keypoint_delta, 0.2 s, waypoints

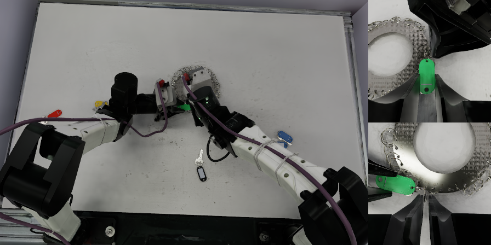R 49 729 212, -25 76 60, 92 0 38, 6. L -5 720 217, 95 28 13, 14 -2 -99, 21. Camera 767, 1 97 22, 100 -1 0

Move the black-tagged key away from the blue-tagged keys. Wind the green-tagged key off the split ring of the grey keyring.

R503509491494464535483464530 L496500502497499523503498481
